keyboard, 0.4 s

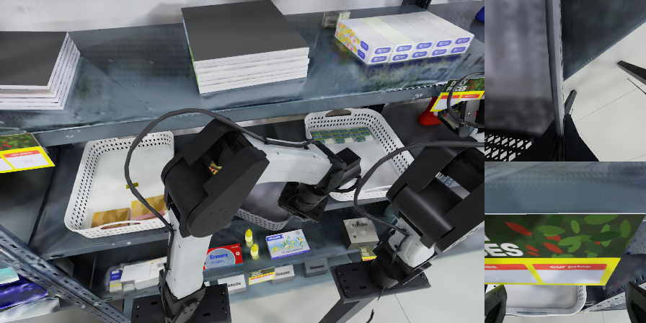R 453 347 444, -13 53 84, 99 -1 16, 98. L 133 609 378, -9 96 26, 88 20 -43, 3. Camera 662, 0 74 67, 100 0 0

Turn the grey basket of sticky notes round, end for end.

L> d20 f2 w11 i1 q7 x2
